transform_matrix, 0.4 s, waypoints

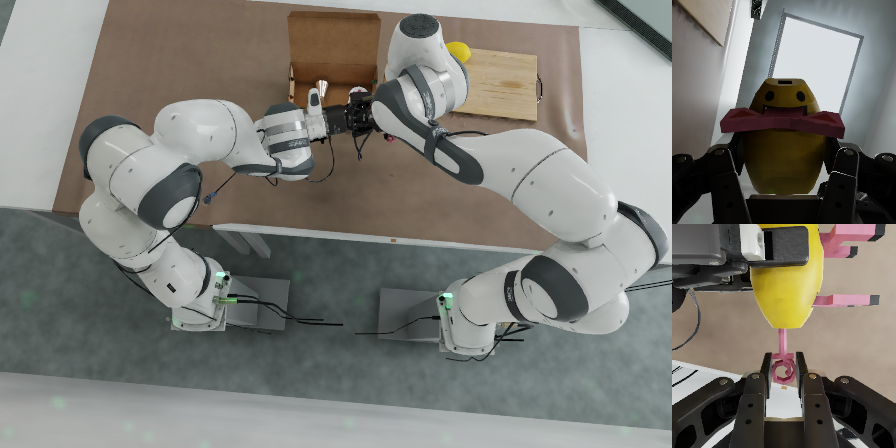R 364 -113 232, -9 1 -100, 25 -97 -3, 24. L 446 -101 201, 30 -96 1, 24 8 97, 59. Camera -141 -8 1182, 26 1 -97, 8 -100 1
right matrix: 0.965 0.247 -0.086 0.364 0.248 -0.969 0.007 -0.113 -0.082 -0.028 -0.996 0.232; gripper: 0.024
left matrix: 0.925 0.239 0.296 0.446 0.284 0.085 -0.955 -0.101 -0.253 0.967 0.010 0.201; gripper: 0.059

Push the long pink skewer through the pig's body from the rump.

right matrix: 0.958 0.271 -0.097 0.384 0.273 -0.962 0.007 -0.108 -0.092 -0.034 -0.995 0.227; gripper: 0.000
left matrix: 0.924 0.239 0.297 0.447 0.285 0.083 -0.955 -0.101 -0.253 0.967 0.009 0.201; gripper: 0.019
